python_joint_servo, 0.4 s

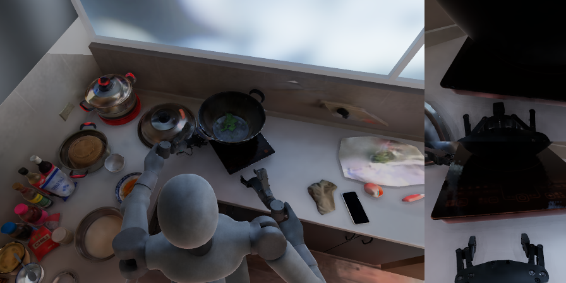R joints -47 34 13 -123 30 9 9, 368 -264 28, 88 29 -37, 31 -95 0, 70. L joints -53 8 55 -38 -38 7 -40, 626 -55 23, 42 -83 -37, -86 -49 11, 0. Camera -155 -46 1235, 53 -4 -85, -11 -99 -3
right.servo_j([-0.818, 0.586, 0.220, -2.152, 0.530, 0.165, 0.154])
right.gripper.move(0.070)
left.servo_j([-0.919, 0.143, 0.955, -0.656, -0.662, 0.126, -0.694])
left.gripper.move(0.000)

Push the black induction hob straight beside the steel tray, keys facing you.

left.servo_j([-0.952, 0.093, 0.953, -0.569, -0.666, 0.100, -0.721])
